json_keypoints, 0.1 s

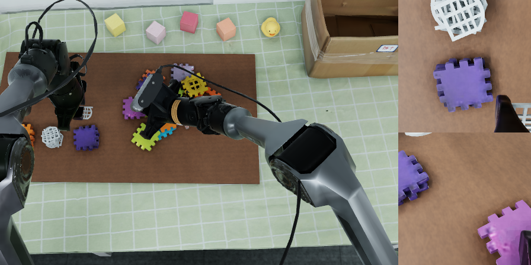R 405 149 31, 35 70 -62, 89 -46 -2, 0. L 381 276 78, 0 0 -100, 100 -6 0, 27. Camera -3 24 971, 34 -1 -94, -2 -100 0
{"right": {"points": [362.6, 64.8, 105.3, 395.8, 154.0, 31.5, 413.5, 144.7, 31.0]}, "left": {"points": [381.2, 276.3, 198.4, 404.0, 274.6, 78.3, 357.3, 277.6, 78.5]}}

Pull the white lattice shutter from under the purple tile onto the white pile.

{"right": {"points": [362.5, 69.5, 134.6, 380.7, 169.3, 64.7, 429.8, 144.5, 63.7]}, "left": {"points": [362.2, 313.3, 199.6, 377.8, 309.3, 79.3, 343.0, 317.4, 79.9]}}
